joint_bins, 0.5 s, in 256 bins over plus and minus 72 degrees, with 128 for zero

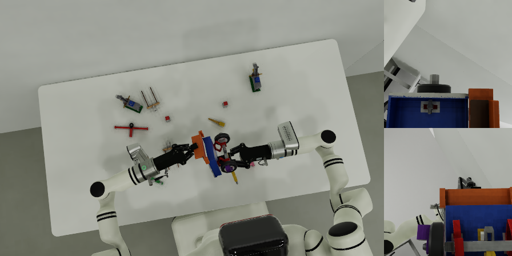R joints 16 107 -90 -59 117 91 -79, 280 -49 226, 7 100 -2, 86 -7 -51, 22. L joints -16 -104 90 66 -127 -82 -24, 334 52 305, 17 -98 8, 50 15 85, 6. Camera 222 81 1385, 16 -3 -99, -25 -97 -1

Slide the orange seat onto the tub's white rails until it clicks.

128 128 127 128 129 128 128 0 128 128 128 128 128 128 128 0
